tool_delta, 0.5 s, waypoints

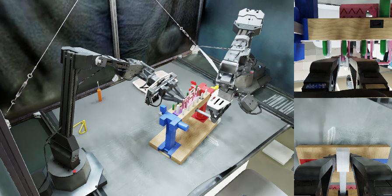R 250 604 679, 0 100 0, -66 0 -76, 20. L 126 547 720, 73 26 -63, 65 -1 76, 7. Camera 755, 0 60 80, 100 0 0

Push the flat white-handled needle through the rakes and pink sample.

R487500500500500500480 L500500500500500500493
